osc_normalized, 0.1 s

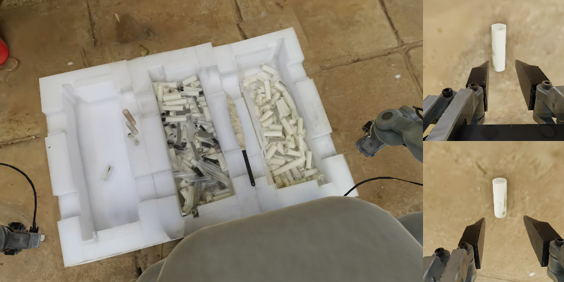R 301 -587 87, 15 -30 -94, 89 45 0, 42. L 233 625 86, 4 17 -98, -96 28 1, 27. Camera 107 37 1185, 27 -6 -96, -23 -97 0

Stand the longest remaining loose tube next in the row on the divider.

[0.000, 0.000, 0.000, 0.000, 0.000, 0.000, 0.14, 0.000, 0.000, 0.000, 0.000, 0.000, 0.000, 0.44]
